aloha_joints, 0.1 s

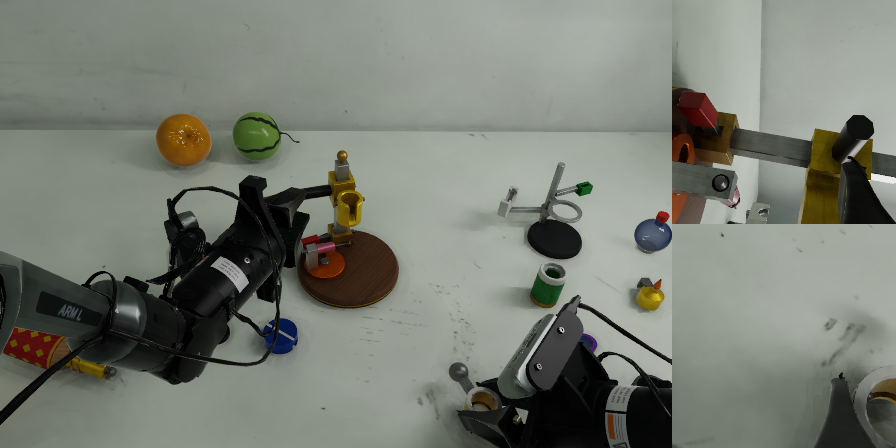R joints 12 103 -27 -55 -37 21, 303 -123 30, 47 60 -64, 78 -63 -1, 34. L joints -24 122 -58 2 -55 -97, 498 64 115, 89 -44 -10, 14 6 99, 25. Camera 18 28 527, 74 -2 -67, -1 -100 1
[-0.421, 2.125, -1.014, 0.042, -0.952, -1.699, 0.25, 0.204, 1.800, -0.469, -0.957, -0.645, 0.367, 0.34]

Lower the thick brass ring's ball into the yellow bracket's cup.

[-0.399, 2.151, -1.007, 0.109, -1.020, -1.544, 0.24, 0.239, 1.757, -0.573, -0.990, -0.579, 0.452, 0.00]
